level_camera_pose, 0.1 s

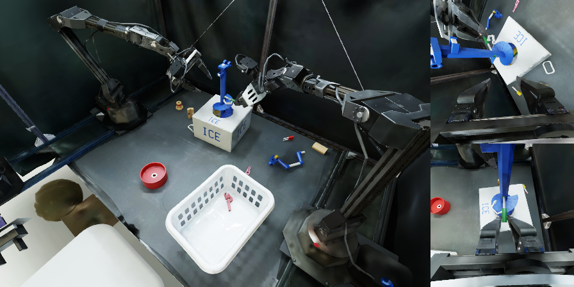R 83 460 644, -58 69 44, 62 1 79, 11. L -45 439 735, 71 69 -13, -70 68 -22, 61. Camera 654, 0 73 68, 100 0 0
R521615411442569544562501579011 L489610434571569487430568478061

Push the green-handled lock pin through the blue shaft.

R522614410442568545562501578000
